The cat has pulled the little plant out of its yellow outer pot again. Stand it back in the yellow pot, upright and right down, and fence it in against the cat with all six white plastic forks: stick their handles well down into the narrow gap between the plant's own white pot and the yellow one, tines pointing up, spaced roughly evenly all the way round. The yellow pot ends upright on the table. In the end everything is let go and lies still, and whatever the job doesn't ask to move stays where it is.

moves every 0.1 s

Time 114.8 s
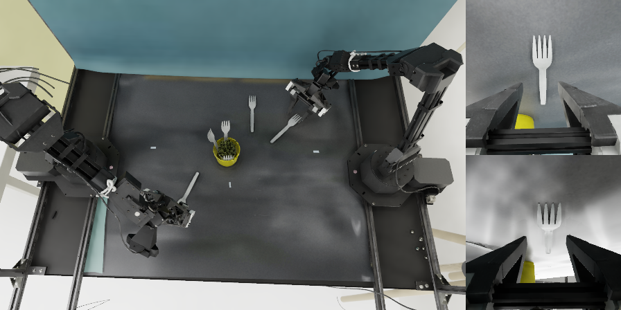C569 R551728374459581459571500430041 L457718298515594530410500543037

R503518497
R504513497
R504510497
R504507496
R504506496
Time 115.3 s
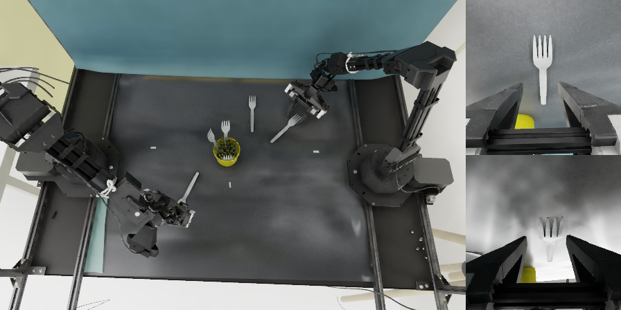C569 R551731375459581459571500429041 L457718298515594530410500543037

R504505495
R504505495
R504505496
R504504497
R503502498
R502501499
hold
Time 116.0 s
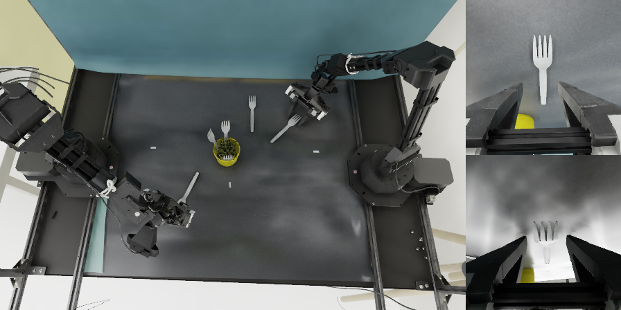C569 R552732374459581458570499429041 L457718298515594530410500543037

hold
hold
hold
R500500500500500500460
R500500501501500500460
R500500500500500500473
